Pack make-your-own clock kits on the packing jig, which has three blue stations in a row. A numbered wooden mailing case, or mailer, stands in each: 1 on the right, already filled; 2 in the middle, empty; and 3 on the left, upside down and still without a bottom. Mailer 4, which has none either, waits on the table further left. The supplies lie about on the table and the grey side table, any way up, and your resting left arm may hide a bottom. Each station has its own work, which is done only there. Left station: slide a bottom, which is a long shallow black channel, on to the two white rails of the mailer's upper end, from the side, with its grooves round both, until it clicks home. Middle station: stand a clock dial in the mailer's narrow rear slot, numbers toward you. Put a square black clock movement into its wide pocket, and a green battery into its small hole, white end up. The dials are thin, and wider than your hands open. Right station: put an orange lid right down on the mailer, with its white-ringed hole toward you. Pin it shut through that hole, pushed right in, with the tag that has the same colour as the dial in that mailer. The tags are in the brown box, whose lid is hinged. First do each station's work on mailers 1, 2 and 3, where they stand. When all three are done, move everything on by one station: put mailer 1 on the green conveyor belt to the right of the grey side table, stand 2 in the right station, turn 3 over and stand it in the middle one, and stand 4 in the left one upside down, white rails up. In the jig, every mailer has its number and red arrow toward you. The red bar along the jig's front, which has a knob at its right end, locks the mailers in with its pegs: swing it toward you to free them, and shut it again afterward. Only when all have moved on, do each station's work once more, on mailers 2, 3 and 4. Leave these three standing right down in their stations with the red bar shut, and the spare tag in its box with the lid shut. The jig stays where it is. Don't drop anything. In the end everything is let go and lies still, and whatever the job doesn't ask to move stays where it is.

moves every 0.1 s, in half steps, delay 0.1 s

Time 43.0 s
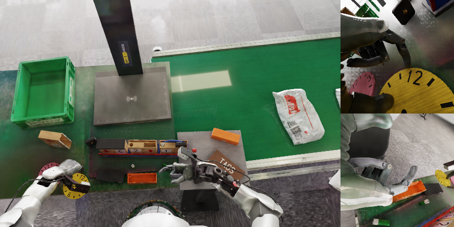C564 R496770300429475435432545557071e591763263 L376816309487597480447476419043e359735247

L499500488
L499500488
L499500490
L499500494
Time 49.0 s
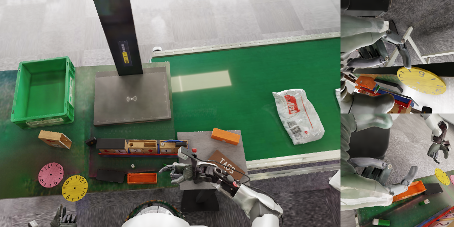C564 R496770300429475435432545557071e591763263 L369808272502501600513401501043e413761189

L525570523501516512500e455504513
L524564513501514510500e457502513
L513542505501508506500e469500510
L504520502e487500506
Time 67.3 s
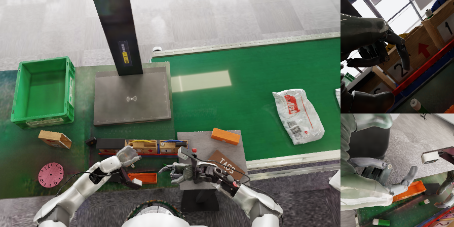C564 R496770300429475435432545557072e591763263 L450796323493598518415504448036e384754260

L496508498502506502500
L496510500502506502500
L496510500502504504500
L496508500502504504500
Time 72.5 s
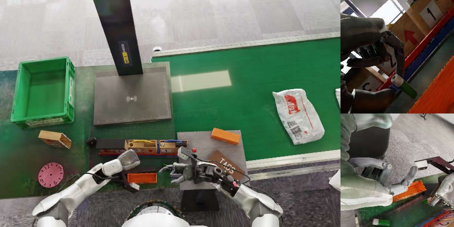C564 R496770300429475435432545557072e591763263 L448806323488596526409500458012e383751263

L498474500504500502491
L496474504
L497472506504500502491
L497468508
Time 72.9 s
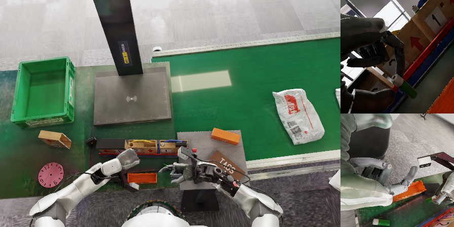C564 R496770300429475435432545557072e591763263 L448800323487595528409500458012e381750263

L497470506504500502492
L497468506
L498468504504500502492
L497470506
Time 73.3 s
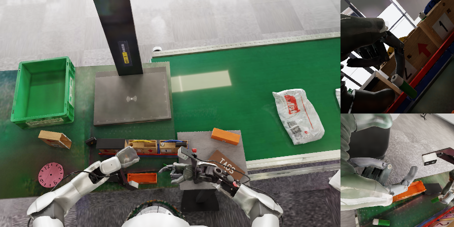C564 R496770300429475435432545557072e591763263 L448794324486594530409500458012e380748264

L497472510
L496472515
L498472514502502500492
L498472514
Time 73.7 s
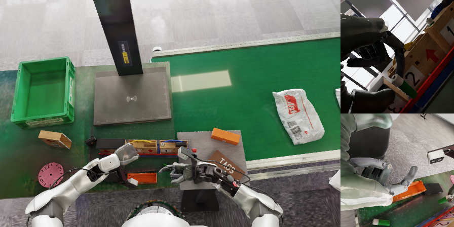C564 R496770300429475435432545557072e591763263 L448789326486594531409500458012e379746266

L496472517
L496472517
L496474517
L496476519
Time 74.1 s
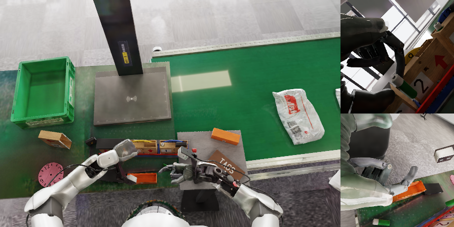C564 R496770300429475435432545557072e591763263 L448784329486594532409501459012e379744268

L499478522498502498492
L501478522
L501478524
L499478524498500500492
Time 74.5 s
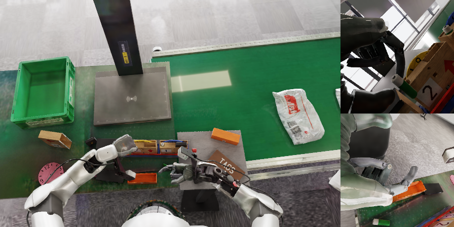C564 R496770300429475435432545557072e591763263 L447780334487594531408501460012e380741271

L499480522e503474524
L501478522498502498492e501472524
L498490520
L498500518498502498492
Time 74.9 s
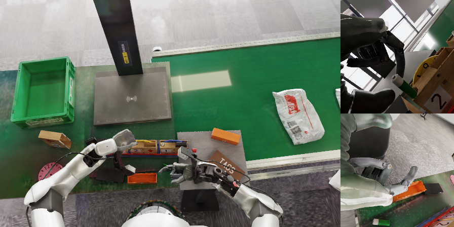C564 R496770300429475435432545557072e591763263 L447776338488595529408501460012e381738275

L503506512
L501504510496500498492
L503504508e504484514
L501502510e502480514
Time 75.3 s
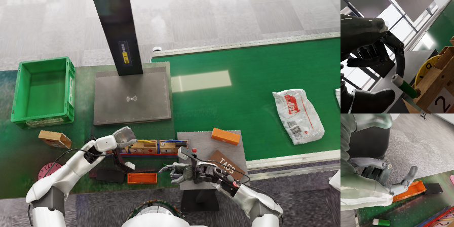C564 R496770300429475435432545557072e591763263 L447777341489596527408501461012e382736277

L497502512498502500492
L497504510
L501504508
L503504508498502500492
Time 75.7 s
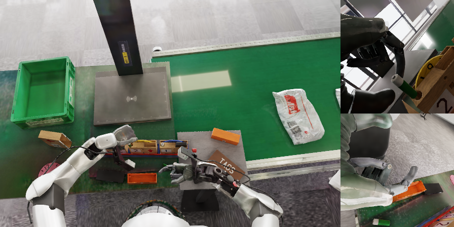C564 R496770300429475435432545557072e591763263 L447777343490596526408501461012e383734279

L501504508
L503502508498502498492
L501504508
L503502506e503486510
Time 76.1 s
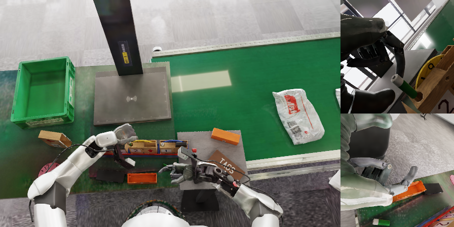C564 R496770300429475435432545557072e591763263 L447778344490596525408500462012e385734280

L502504502e501488508
L496504502
L494504501
L496502498
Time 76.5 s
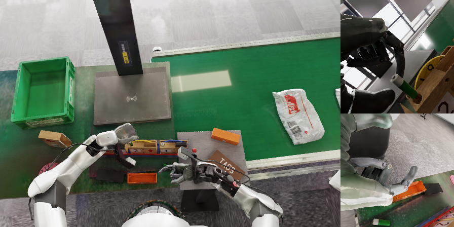C564 R496770300429475435432545557072e591763263 L448778345491596525407501462012e385733281

L496502498
hold
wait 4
L502502502496500498492
L502504502493500495492
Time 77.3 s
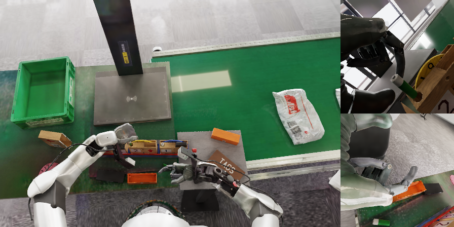C564 R496770300429475435432545557073e591763263 L447779345491597524408500462012e385733281

L504506504
L502506502
L502508500
L502506500
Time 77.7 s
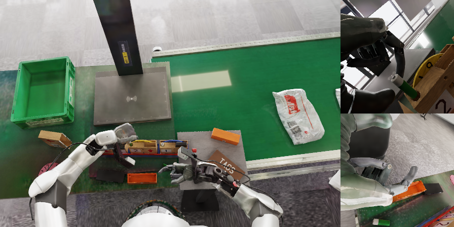C564 R496770300429475435432545557073e591763263 L447780345493597522408502462012e386733281

L502508500
L502510500
L502512500
L504508500
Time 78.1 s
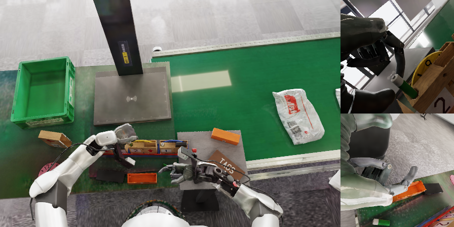C564 R496770300429475435432545557073e591763263 L447782345493597522408502462012e386734281

L504502500
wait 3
L502504500
L500508500
L500512500
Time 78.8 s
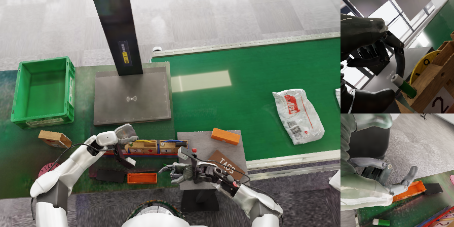C564 R496770300429475435432545557073e591763263 L448783345493597522408502462012e387734281

L502512500
L502510498
L500508498
L500508500
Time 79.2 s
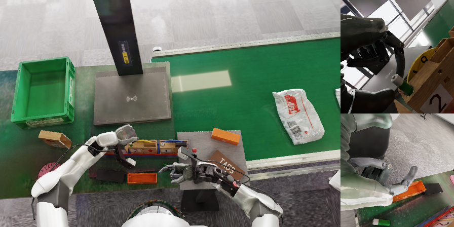C564 R496770300429475435432545557073e591763263 L448785345493597522408502462012e387735281

L500510500
L502510500
L500510500
L502506500
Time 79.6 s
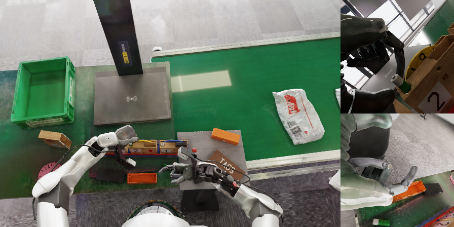C564 R496770300429475435432545557073e591763263 L448786345493597522408502462012e388735281

L500504498
hold
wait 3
L500500500500500500520
L500500500500500500520
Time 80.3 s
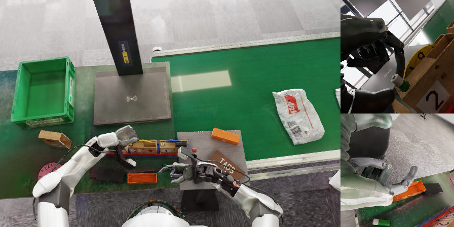C564 R496770300429475435432545557073e591763263 L448787345493597522408502462012e388736281

L500500500500500500513
hold
hold
hold
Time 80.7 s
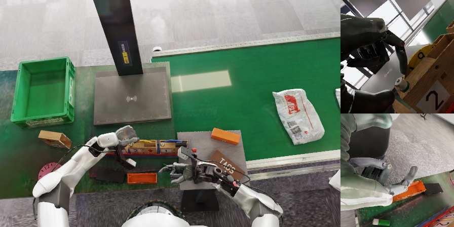C564 R496770300429475435432545557073e591763263 L448787345493597522408502462024e388735281

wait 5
L500488500
L500476500
L498468504
L498466504
L500466502
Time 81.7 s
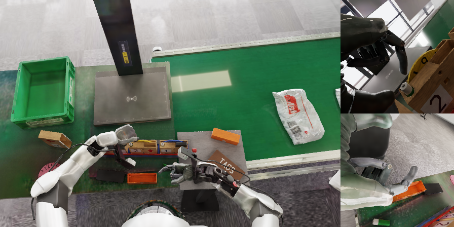C564 R496770300429475435432545557073e591763263 L448782345493597521407501462024e386734281

L500468502
L498468504
L498476504
L498486504
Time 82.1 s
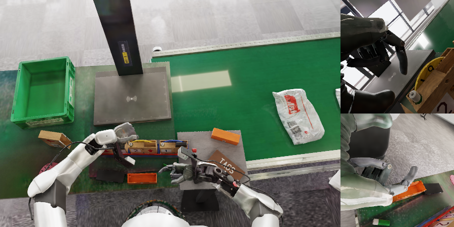C564 R496770300429475435432545557073e591763263 L448776345493597522407502462024e385732281

L500494502
L500496500
L500498500
hold
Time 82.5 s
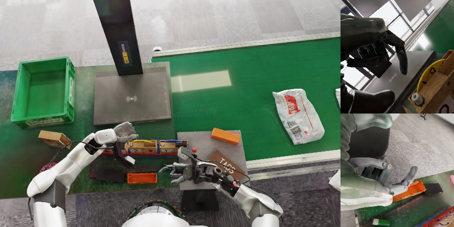C564 R496770300429475435432545557073e591763263 L448776345493597522407501462024e385731282

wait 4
R500502500502500498500e500500498
R502510498506500495500e502502496
R503520494509502491500e505502493
R507530491513502486500e507502489
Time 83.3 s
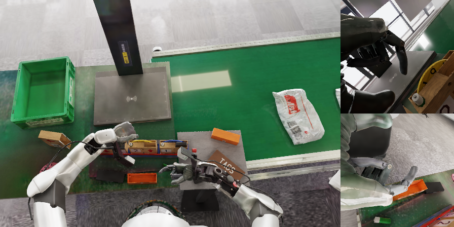C564 R496771300428479434433545559073e591763263 L448776345493597522407502462024e385731282

R513540490518500480500e509504487
R517546490522500477500e510504483
R519552492523502475500e512504481
R525558493527502471500e514504478
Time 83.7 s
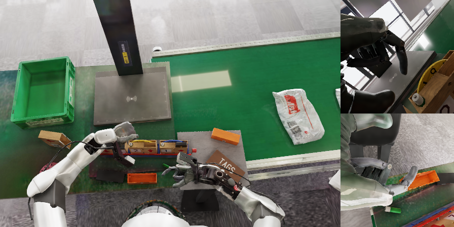C564 R499779298426499433440546566073e593763260 L448776345493597522407502462024e385731282

R530560495531502468500e515504476
R536562498532502466500e515504476
R540562501532504464500e515504474
R545558505534504464500e517502474
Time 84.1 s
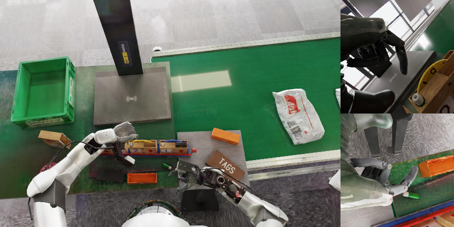C564 R505792297429532437451542577073e596764256 L448776345493597522407502462024e385731282

R547554507534502466500e517502474
R552550512536502464500e517502474
R554544514536504464500e517500474
R554536516534504466500e517500474
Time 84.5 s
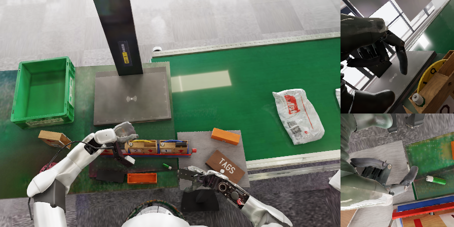C564 R515802300441564452462531587073e599765251 L448776345493597522408502462024e385731282

R554530516535504468500e515500474
R550522518533502470500e515498476
R548516515531502472500e514498478
R544510517529502474500e512498481
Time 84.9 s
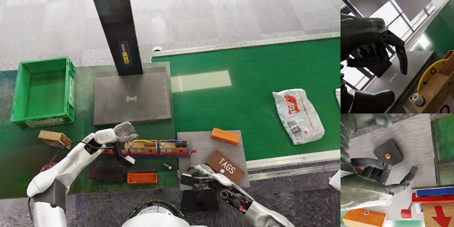C564 R525808304457586472470515594073e602764246 L448776345493597522408502462024e385731282

R540506514526502477500e510498483
R534502512520502482500e508498485
R527500509517502486500e509498489
R521500506513500488500e507498491
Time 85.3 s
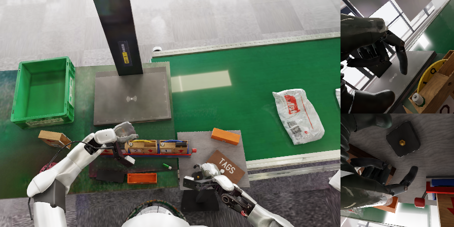C564 R533809307471595488472503596073e604764243 L448776345493597522408502462024e385731282

R512500503507500493500e504498496
R504500502e502500498
hold
hold
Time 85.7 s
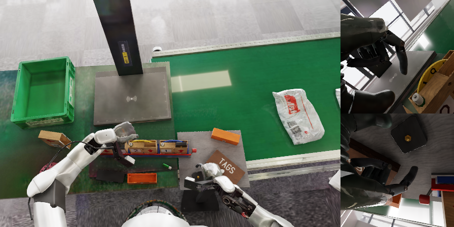C564 R535809308475597493472500596073e604764242 L448776345493597522408502462024e385731282

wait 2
R500506500
R498512498
R498518496
R496518496
R498516498e484512488
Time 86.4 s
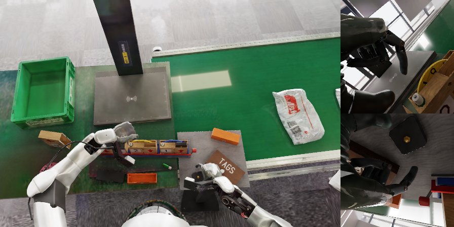C564 R535811308475597493472500596073e603765241 L448776345493597522408502462024e385731282

R498514498e484514484
R497514494
R498512496
R500510498
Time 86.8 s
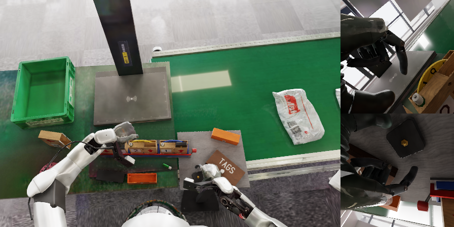C564 R534813307475597493472500596073e601766240 L448776345493597522408502462024e385731282

R500510498
R498512498
R498512498e487510489
R498510498e486510487
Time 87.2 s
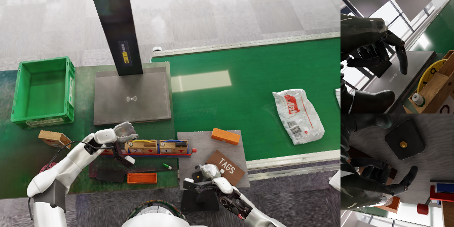C564 R534815308475597493472499596073e600767240 L448776345493597522408502462024e385731282

R498512496
R500512496
R500508498500500498485
R500504498500500498485
